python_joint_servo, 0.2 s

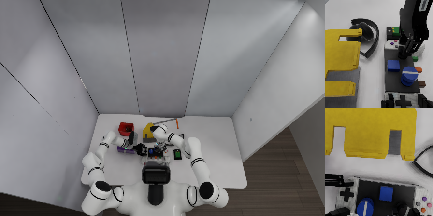R joints 80 114 -126 -40 -116 -79 223, 363 -25 84, 0 0 -100, 14 -99 0, 28. L joints -43 -99 111 33 81 69 -77, 372 88 63, 1 -67 -74, -100 -2 0, 46. Camera -121 -16 1337, 57 -2 -82, -1 -100 1
right.servo_j([1.392, 1.998, -2.196, -0.700, -2.029, -1.385, 3.893])
right.gripper.move(0.028)
left.servo_j([-0.754, -1.736, 1.932, 0.584, 1.407, 1.200, -1.353])
left.gripper.move(0.046)

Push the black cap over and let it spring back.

right.servo_j([1.393, 1.995, -2.204, -0.696, -2.018, -1.380, 3.776])
right.gripper.move(0.016)
left.servo_j([-0.754, -1.736, 1.936, 0.581, 1.412, 1.198, -1.352])
